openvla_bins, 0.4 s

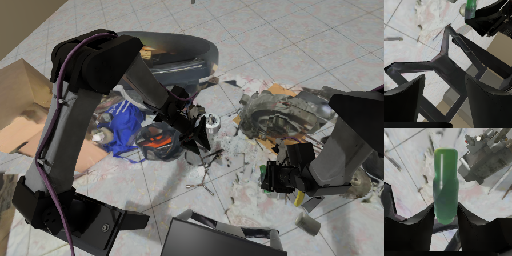R 277 211 631, -20 20 96, 98 13 17, 33. L 39 75 628, 78 55 31, 55 -35 -76, 60. Camera 821, -15 -48 -86

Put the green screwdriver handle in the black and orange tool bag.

91 121 127 127 116 154 0 128 128 128 128 128 128 176
